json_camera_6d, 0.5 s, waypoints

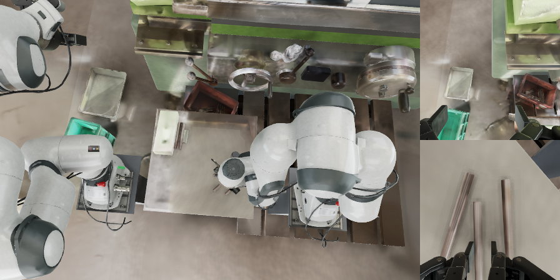R 66 183 1214, -2 26 96, 66 73 -19, 27. L -442 -311 883, 3 -24 97, 100 8 -1, 89. Camera 1242, 1 -26 -97
{"right": {"position": [0.066, 0.183, 1.214], "rotation": [0.751, -0.632, 0.188, 0.660, 0.729, -0.185], "gripper": 0.027}, "left": {"position": [-0.442, -0.311, 0.883], "rotation": [0.078, -0.968, -0.241, 0.997, 0.082, -0.007], "gripper": 0.089}}

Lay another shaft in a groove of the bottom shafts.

{"right": {"position": [0.062, 0.180, 1.225], "rotation": [0.739, -0.650, 0.177, 0.674, 0.717, -0.177], "gripper": 0.027}, "left": {"position": [-0.442, -0.311, 0.883], "rotation": [0.078, -0.968, -0.241, 0.997, 0.082, -0.007], "gripper": 0.089}}
